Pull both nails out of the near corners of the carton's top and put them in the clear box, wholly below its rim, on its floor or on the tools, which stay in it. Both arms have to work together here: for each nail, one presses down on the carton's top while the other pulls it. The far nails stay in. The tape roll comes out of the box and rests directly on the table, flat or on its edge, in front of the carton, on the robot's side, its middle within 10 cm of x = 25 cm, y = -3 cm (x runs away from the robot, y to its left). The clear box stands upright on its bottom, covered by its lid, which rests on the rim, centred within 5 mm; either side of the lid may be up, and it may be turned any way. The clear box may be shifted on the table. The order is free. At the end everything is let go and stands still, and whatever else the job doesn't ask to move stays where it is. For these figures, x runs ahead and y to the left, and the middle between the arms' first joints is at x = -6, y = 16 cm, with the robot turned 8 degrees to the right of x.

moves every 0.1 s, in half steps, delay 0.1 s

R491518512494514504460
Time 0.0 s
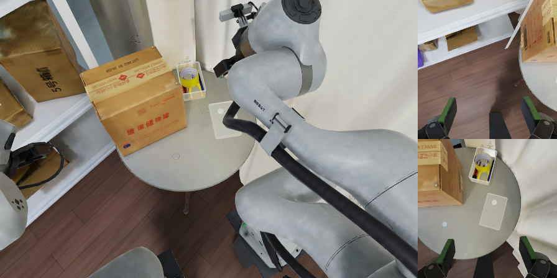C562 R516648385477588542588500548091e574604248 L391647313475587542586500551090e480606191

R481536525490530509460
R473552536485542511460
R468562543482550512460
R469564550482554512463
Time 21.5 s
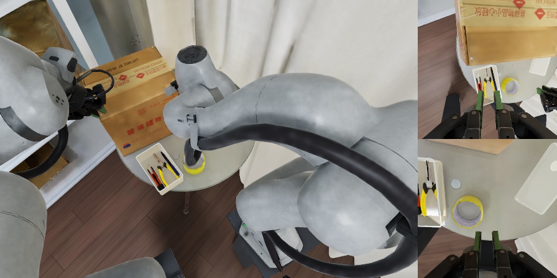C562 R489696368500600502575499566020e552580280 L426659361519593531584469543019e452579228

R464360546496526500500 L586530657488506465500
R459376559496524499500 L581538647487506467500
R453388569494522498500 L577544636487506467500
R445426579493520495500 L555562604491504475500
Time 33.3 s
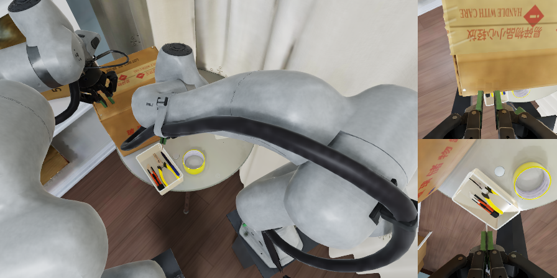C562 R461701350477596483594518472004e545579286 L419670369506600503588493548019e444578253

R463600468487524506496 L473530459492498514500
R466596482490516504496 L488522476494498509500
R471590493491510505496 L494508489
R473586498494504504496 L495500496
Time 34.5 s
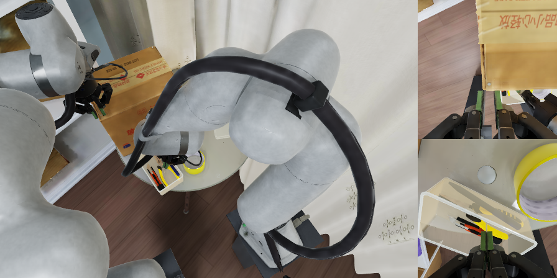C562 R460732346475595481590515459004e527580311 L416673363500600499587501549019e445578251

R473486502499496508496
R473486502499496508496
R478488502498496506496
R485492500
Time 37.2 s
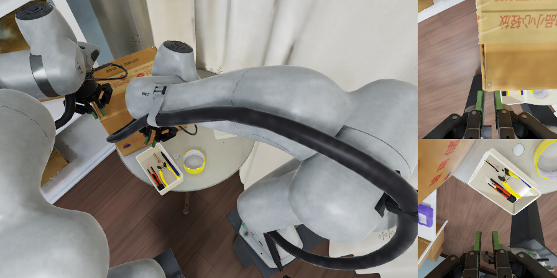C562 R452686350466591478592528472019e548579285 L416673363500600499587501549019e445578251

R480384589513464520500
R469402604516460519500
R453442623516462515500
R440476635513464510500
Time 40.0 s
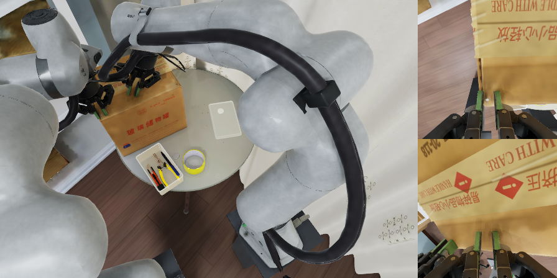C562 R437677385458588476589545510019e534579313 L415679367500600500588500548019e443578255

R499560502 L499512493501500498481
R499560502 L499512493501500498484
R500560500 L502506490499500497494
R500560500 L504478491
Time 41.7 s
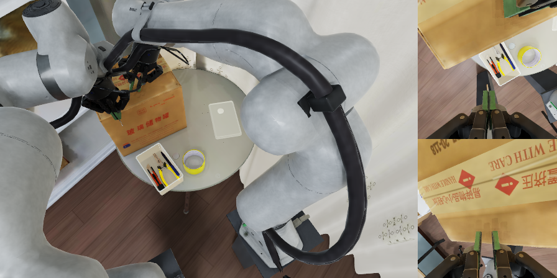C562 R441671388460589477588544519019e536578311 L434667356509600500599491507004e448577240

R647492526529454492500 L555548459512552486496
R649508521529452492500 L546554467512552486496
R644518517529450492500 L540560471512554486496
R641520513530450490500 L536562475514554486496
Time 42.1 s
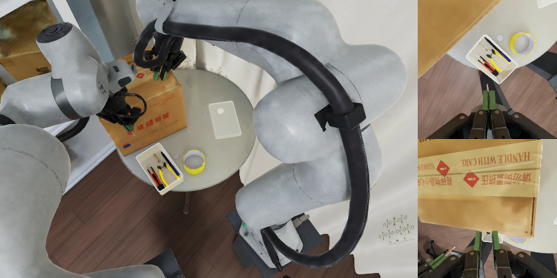C562 R461668394467592481581538544019e541578306 L441676352515599501597486481004e448577237

R635524513529450488500 L534564479515552484496
R631528511529448488500 L535566482515552484496
R622536512527448485500 L534570486515552484496
R617542514527450485500 L533572487516552487496
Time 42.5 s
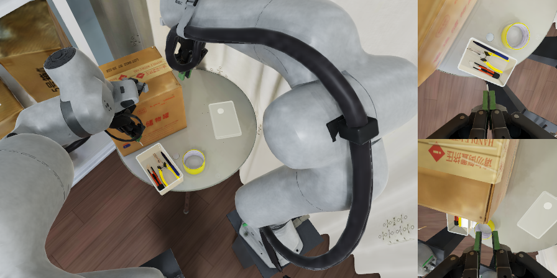C562 R480671398475596485568528568019e545577302 L445686349521598502587482455004e446577237

R607552517528450483500 L533574487516552487496
R601558521529450481500 L535574488516552487496
R595564521528450479500 L534582490516552487496
R589568520528450479500 L532592489518550488496
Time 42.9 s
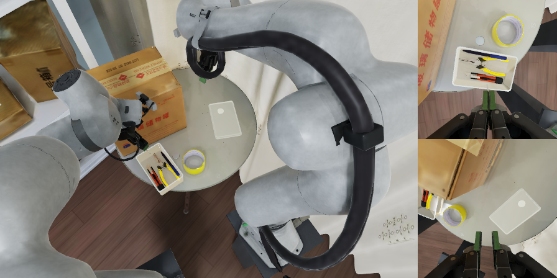C562 R498680402487599491548514587019e546577300 L448700347528596504569483430004e444577243

R584572523527450476500 L529600492515542489496
R579576523527450476500 L524604494512532492496
R575582523526450474500 L518600499507520494496
R572586524524450473500 L514594501504512495496
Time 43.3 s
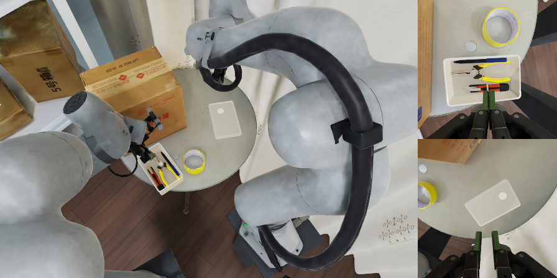C562 R510690405500600500527500596019e546577301 L451715345532594505555485418004e444578253

R563582525519454475500 L511582504501506496496
R555578524516458476500 L510572506
R539562520514468482500 L512554507
R527548517512474487500 L513538512
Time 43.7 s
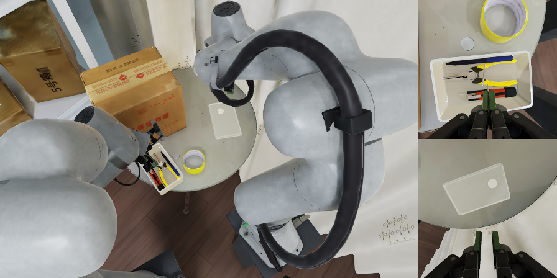C562 R519700408511599507508492599019e545577304 L450726344533594504553485416004e445580263

R514528512509482493500 L514518514
R504512510508488497500 L515504517
R499504508507492499500 L516496515
R497500507509494499500 L516492513
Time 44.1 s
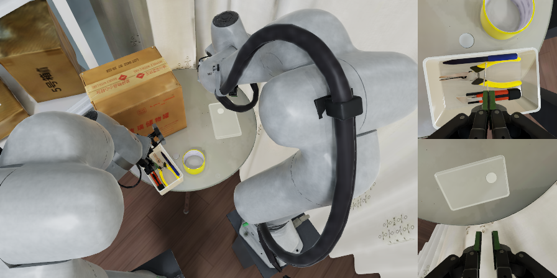C562 R522705409515599509501491600019e544578307 L450731344532595504553485416004e445581268

R495500507508494501500 L517492511
R495500507508494501500 L517494511
R497500501506496500500 L515494510
L510496506
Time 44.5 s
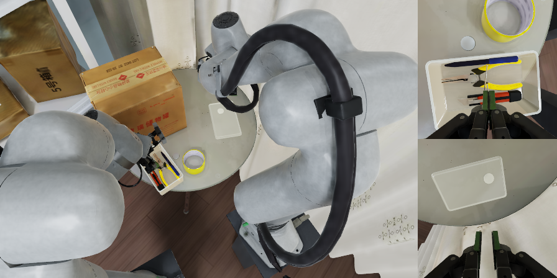C562 R522705410514598511499489599019e544578307 L451730346533594505553486416004e445581268

L506498502
R499496497
R499496497
R501494498
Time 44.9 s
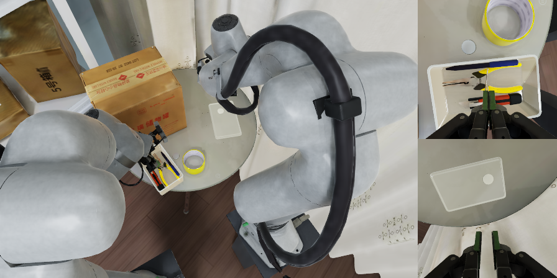C562 R522705410514598512498488599019e544577307 L452730346533594505553486416004e446581268

R501496498
hold
hold
hold
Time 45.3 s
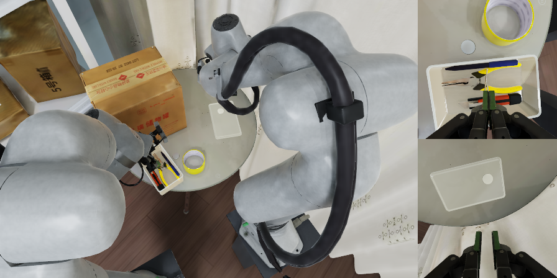C562 R522705410514598513498487599019e544577306 L452730346534594505552486416004e446581268

hold
hold
hold
R518524509500496496500 L498498499500500500526
R533548520501490492500 L498498499500500500526
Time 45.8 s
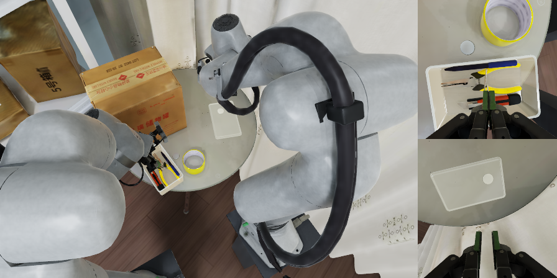C562 R522705410515598513497487599019e544578307 L452730346534594505552485416005e446581268

R538558524502488490500 L498498499500500500524
R539578526501488492500 L507470505504506501514
R536590527501488492500 L513442510507512505505
R530584527500490494500 L517430511507514505500
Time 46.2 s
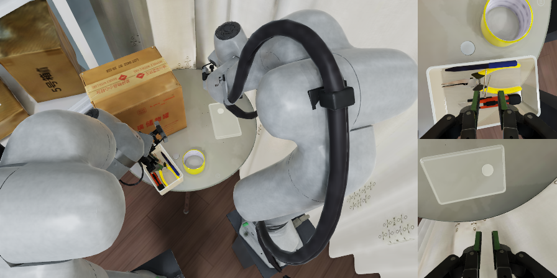C562 R528712412519597516490486598019e543578312 L453728347534594505550486415030e446581267

R525592525500492496500 L529438514510520506500
R519598523500494496500 L539454516513526510500
R514588523 L540474514513526510500
R511596522 L543488517514530512500
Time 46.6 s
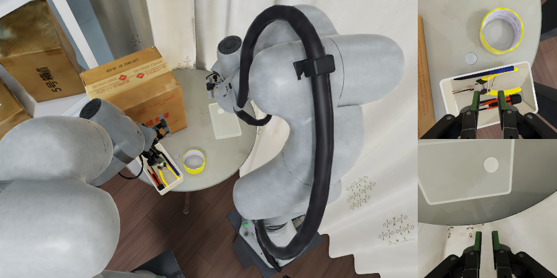C562 R532724413521596517484486598019e542581323 L457721350533594506541492409030e446580262

R506600524 L542496523518532514500
R505592526 L535500525517530516500
R503568525 L540504529519534516500
R501544524 L544506535520540519500
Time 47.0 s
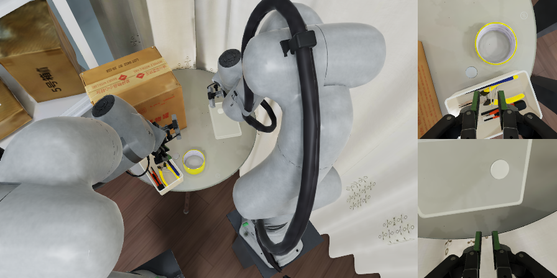C562 R532736412521596517484487598019e540584332 L463720352530595508527500404030e448580262

R500522526 L550510542522544520500
R501510524 L555510546523546522500
R502508522 L556512548523546522500
R501508518 L556512548523548522500
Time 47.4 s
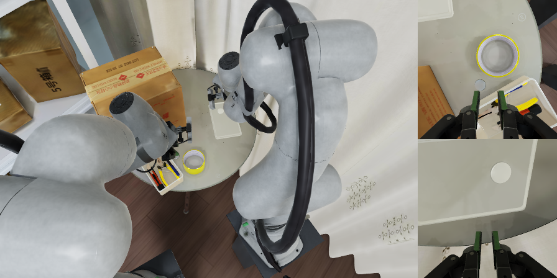C562 R532737414521596517484487598019e540586336 L471720357524596512505511401030e450580264

R500510515 L556510548522548522500
R498510510 L558510549522548522500
R498508506 L559510552522548522500
R499504502 L561510552522548520500
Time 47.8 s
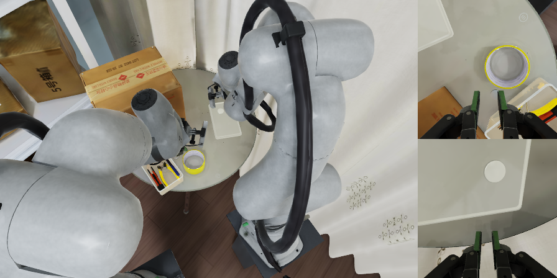C562 R533738415521596517485486598019e539586337 L478721362519597514483518403030e452582268

L562514555523548518500
L565516558524550516500
R501496498 L565522563525550512500
R501496498 L568528568526550506500
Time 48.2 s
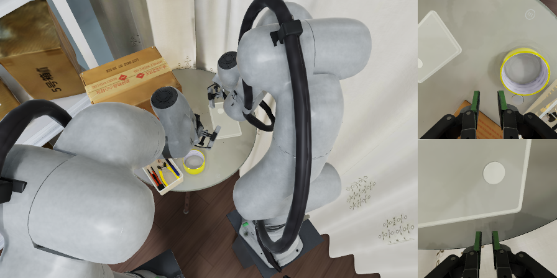C562 R532739416521596517485486598019e539587339 L486722368516597519459524412030e455584274

R501496498 L567538576529548499500
R501496498 L562544581530546490500
R501496498 L541536564521532491500
R501496498 L531538562520526487500
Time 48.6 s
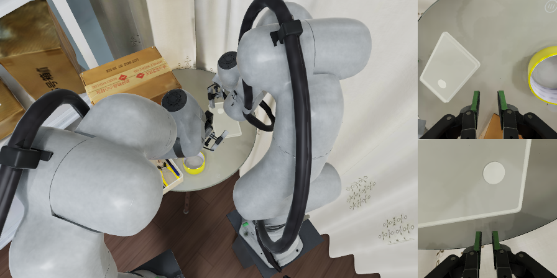C562 R532739416521596517485486598019e539587339 L496727378523594526439535429030e455589284

R501496498 L529534561521522485500
R501496498 L533530558523520481500
R501496498 L525524546517514485500
R501496498 L522522543516510487500
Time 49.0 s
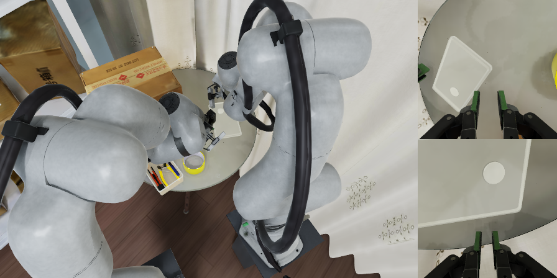C562 R532739416521596517485486598019e539587338 L498731383532590529435543438030e448595293

R501496498 L521518539515508489500
R501498496 L525514534515508489500e434552547
R501498496 L523514529514508491500e436550541
R502500494 L519512527513506490500
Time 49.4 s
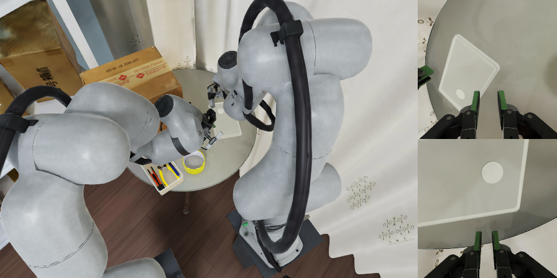C562 R532739416521596517485486598019e539587338 L500734388538587531434549443030e439601300

R502500494 L518512525512504487500
R502500494 L523508522512502487500
R501500496 L529506520511502489500
L528502516510502491500
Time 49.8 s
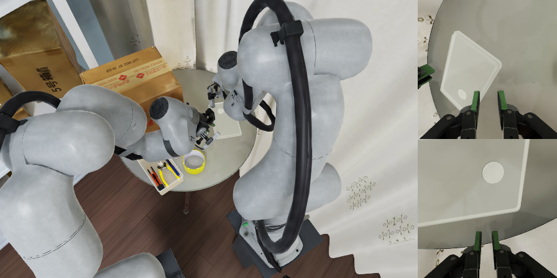C562 R532739416521596517485486598019e539587338 L499737390542584533435554447030e432607304

L526498510509502495500
L520494508508502497500
L517492505507502499500
L514492503507502499500
